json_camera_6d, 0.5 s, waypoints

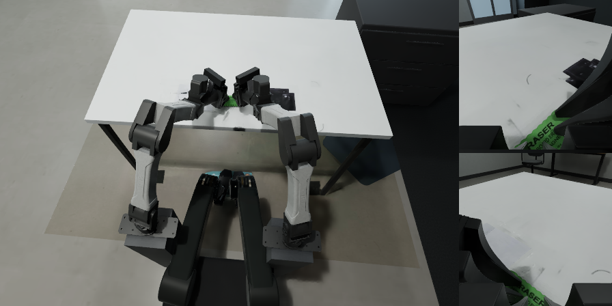R 28 -243 1069, -55 -51 66, 82 -49 30, 20. L -16 -237 1091, 65 -41 63, 71 61 -34, 18. Camera 852, 2 -50 -87
{"right": {"position": [0.028, -0.243, 1.069], "rotation": [-0.165, -0.705, -0.690, 0.818, -0.489, 0.303], "gripper": 0.020}, "left": {"position": [-0.016, -0.237, 1.091], "rotation": [0.245, -0.679, -0.692, 0.715, 0.609, -0.344], "gripper": 0.018}}

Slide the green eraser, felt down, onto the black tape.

{"right": {"position": [0.041, -0.214, 1.114], "rotation": [-0.158, -0.698, -0.699, 0.813, -0.494, 0.309], "gripper": 0.021}, "left": {"position": [0.001, -0.250, 1.078], "rotation": [0.246, -0.680, -0.691, 0.716, 0.608, -0.343], "gripper": 0.020}}
